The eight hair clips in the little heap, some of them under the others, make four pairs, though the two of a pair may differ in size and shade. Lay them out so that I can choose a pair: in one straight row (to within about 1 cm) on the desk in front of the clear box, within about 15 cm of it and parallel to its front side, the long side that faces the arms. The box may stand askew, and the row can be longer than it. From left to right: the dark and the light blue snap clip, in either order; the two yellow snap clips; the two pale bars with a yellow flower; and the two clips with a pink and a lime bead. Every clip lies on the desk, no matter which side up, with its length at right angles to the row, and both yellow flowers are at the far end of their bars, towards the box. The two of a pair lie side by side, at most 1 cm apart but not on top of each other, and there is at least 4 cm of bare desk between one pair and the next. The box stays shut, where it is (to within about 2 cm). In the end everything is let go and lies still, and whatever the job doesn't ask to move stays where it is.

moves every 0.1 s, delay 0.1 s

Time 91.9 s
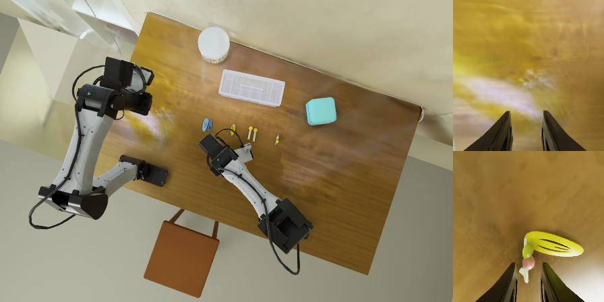C588 R496741253495600495537497407023 L433696303513596525594496465028

R499506501
R499504500
R500503500
R500503500
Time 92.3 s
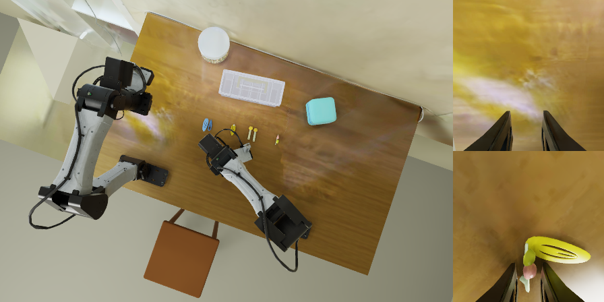C588 R495743254496600495537497407023 L433696303513596525594496465028

R500503500
R500503500
R500502500
R500502500
R500503500499500499495
R500503500499500499495
R500502500499500499495
R500502500499500499495
R500503500499500499495
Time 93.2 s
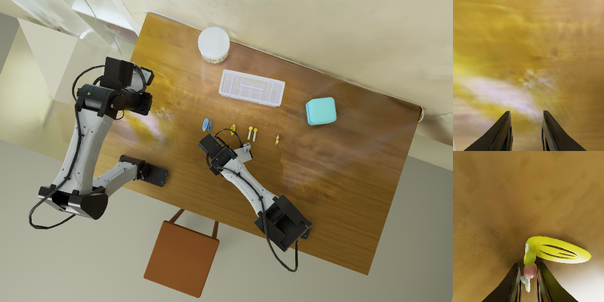C588 R495743254495600495537497407016 L433696303513596525594496465028

R500502500500500499495
R500502499500500500495
R500502499499500500495
R501502499499500499495
